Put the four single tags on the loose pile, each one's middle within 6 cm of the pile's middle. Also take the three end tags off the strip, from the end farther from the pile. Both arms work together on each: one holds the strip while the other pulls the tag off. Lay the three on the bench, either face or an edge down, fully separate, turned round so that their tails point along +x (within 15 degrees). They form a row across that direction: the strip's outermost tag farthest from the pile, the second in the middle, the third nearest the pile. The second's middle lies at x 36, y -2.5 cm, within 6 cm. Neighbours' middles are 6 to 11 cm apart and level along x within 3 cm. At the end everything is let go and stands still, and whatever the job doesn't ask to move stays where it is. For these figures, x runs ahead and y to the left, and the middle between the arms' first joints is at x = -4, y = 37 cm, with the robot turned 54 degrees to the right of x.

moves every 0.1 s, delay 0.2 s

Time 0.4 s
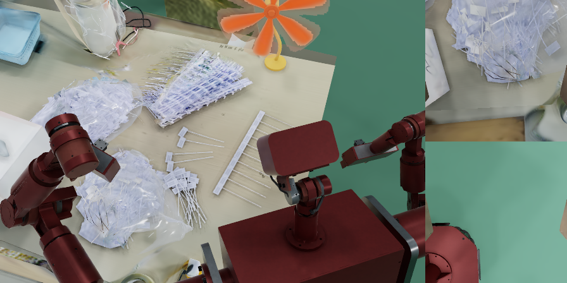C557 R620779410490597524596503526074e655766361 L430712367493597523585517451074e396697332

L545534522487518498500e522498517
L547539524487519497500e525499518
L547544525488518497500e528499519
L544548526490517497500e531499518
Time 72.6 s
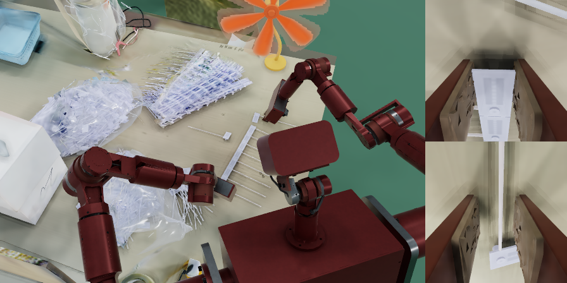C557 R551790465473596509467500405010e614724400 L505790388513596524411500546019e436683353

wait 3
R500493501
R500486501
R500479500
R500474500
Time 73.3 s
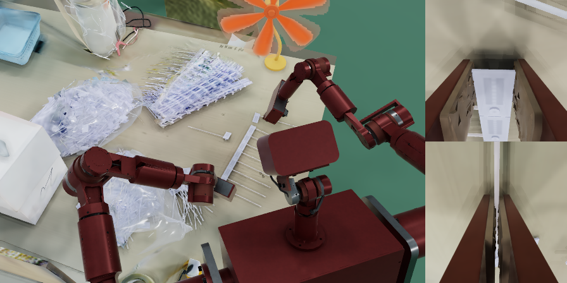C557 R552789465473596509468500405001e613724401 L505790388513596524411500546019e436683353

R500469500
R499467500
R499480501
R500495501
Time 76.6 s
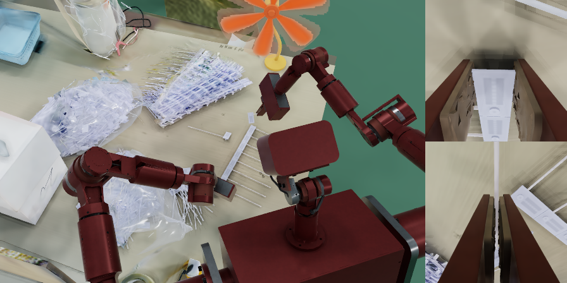C557 R543775458468594509523517404001e615723401 L505790388513596524411500546019e436683353

R490500491506483501500
R490500491506483501500
R490500491506483501500
R490500491506483501500
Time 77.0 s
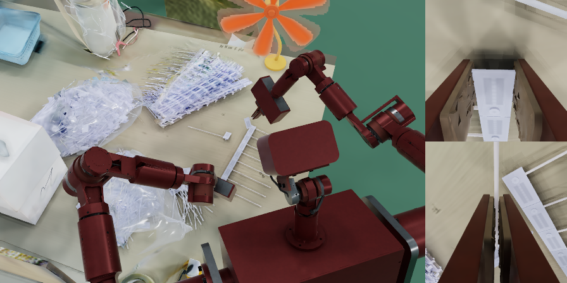C557 R539775454464593508547525415001e615724401 L505790388513596524411500546019e436683353

R490500492507482501500
R490500492507482501500
R489500491506483501500
R489500491506483501500
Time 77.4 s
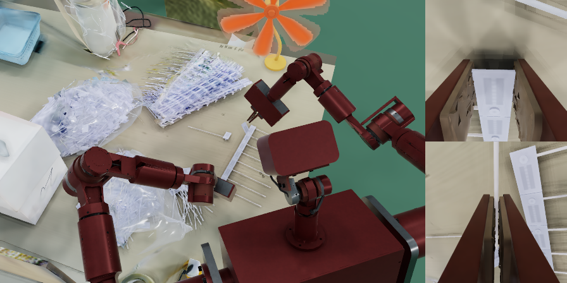C557 R534774451461592507567534434001e615725400 L505790388513596524411500546019e436683353

R490500491507483502500
R490501491507483502500
R490501491507483501500
R489500491507483501500
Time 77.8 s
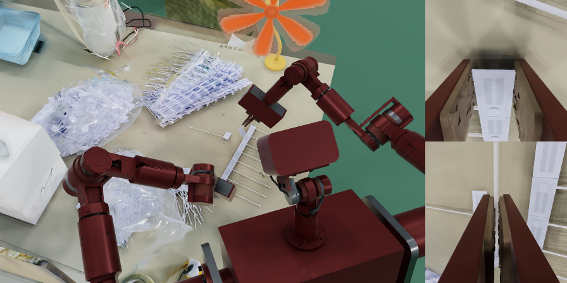C557 R530774447457590506581541458001e615726400 L505790388513596524411500546019e436683353

R489500491508483501500
R490501491508483501500
R490501491507483501500
R490501491507483501500
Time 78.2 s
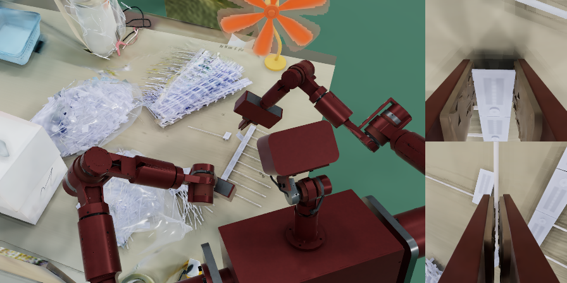C557 R525775443455589505588545485001e615727399 L505790388513596524411500546019e436683353

R489501491508483502500
R490501491508484501500
R490502491507484500500
R489502491507483500500
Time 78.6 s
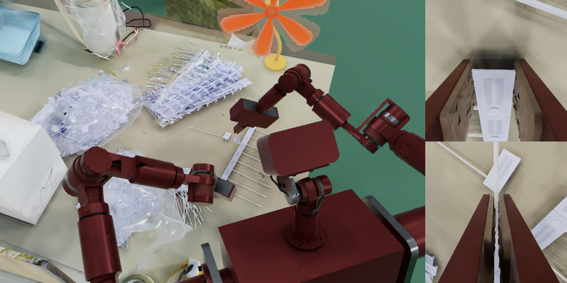C557 R521775439452588503587547513001e614727399 L505790388513596524411500546019e436683353

R490501492507483499500
R490501492508483499500
R489502491508484500500
R490503491507484499500
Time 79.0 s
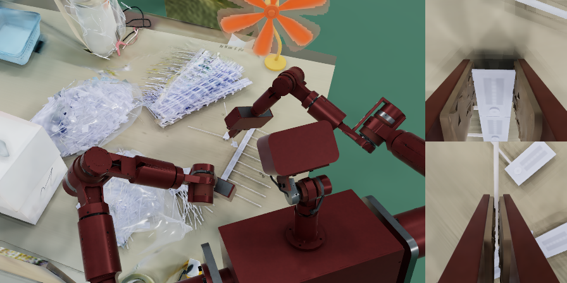C557 R517776435452588501580543541001e611726398 L505790388513596524411500546019e436683353

R490503491507483499500
R490503491507484500500
R490503491507484500500
R490504491507484499500
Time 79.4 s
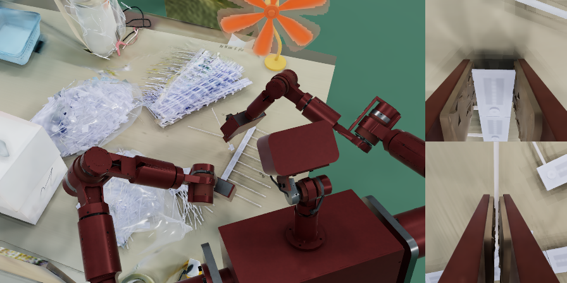C557 R512777432453588499567537564001e607725397 L505790388513596524411500546019e436683353

R490504492507484499500
R490504492507484500500
R490504492507484500500
R490505491507485499500
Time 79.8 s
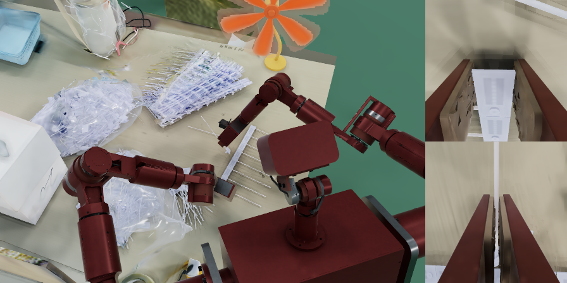C557 R508779428454589497549528582001e603723396 L505790388513596524411500546019e436683353

R490506491506485499500
R492508496503491500500
R494509500
R495508502
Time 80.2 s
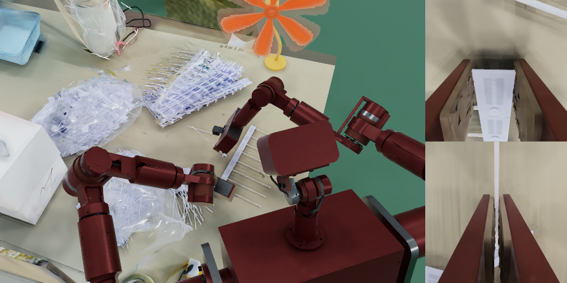C557 R505781425456590495531520593001e600722395 L505790388513596524411500546019e436683353

R495508502
R495508501
R496508500
R498507500
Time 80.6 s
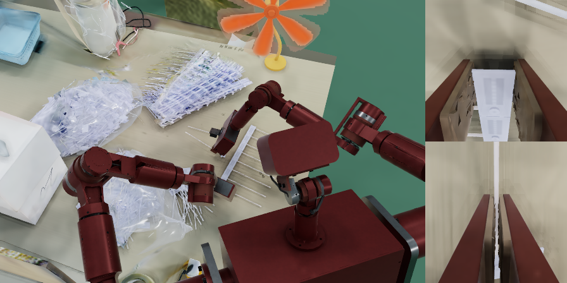C557 R502785426456589495529520593001e596721393 L505790388513596524411500546019e436683353

R499506500
R499505500
R499504500
R499502501500500500514
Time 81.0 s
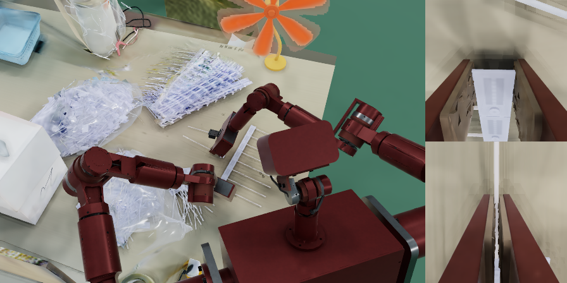C557 R501788426455589495530520594001e595721392 L505790388513596524411500546019e436683353

R500500500500500500514
R500500500500500500505
hold
hold
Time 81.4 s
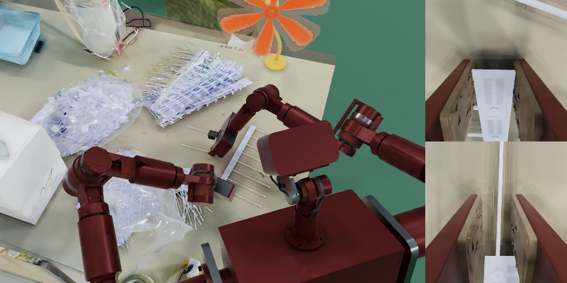C557 R501788426455589495529520593015e594721392 L505790388513596524411500546019e436683353

hold
R502490500500500500507
R503480499500500500507
R508471498501500500532
R513467497501500500530
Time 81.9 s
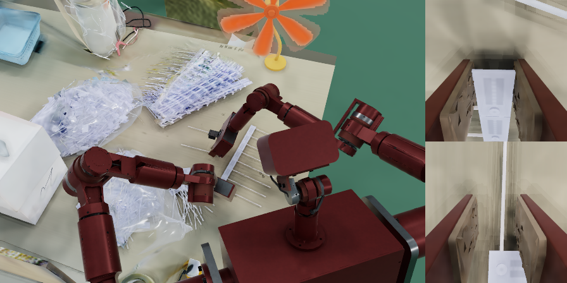C557 R501786425456590495529520593021e595721392 L505790388513596524411500546019e436683353

R509481499500500500508
R503495501
hold
hold
